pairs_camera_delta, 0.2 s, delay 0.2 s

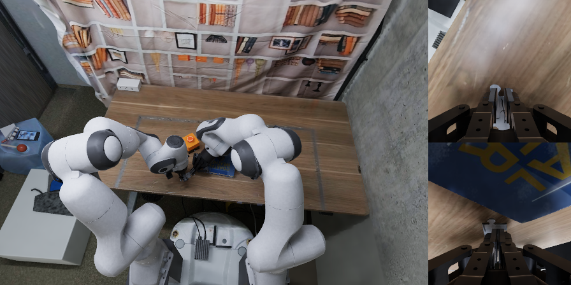R -107 149 1321, -61 69 38, 53 72 -46, 1. L -166 175 1302, -3 54 84, -49 -74 46, 10. Camera 1219, 1 -54 -84

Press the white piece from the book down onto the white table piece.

R: position x=+0 y=+2 z=+6 rotation rx=+0.2 ry=+0.4 rz=-0.1 grip=-1 | L: position x=+7 y=-6 z=-3 rotation rx=+0.0 ry=-0.7 rz=-0.8 grip=+34
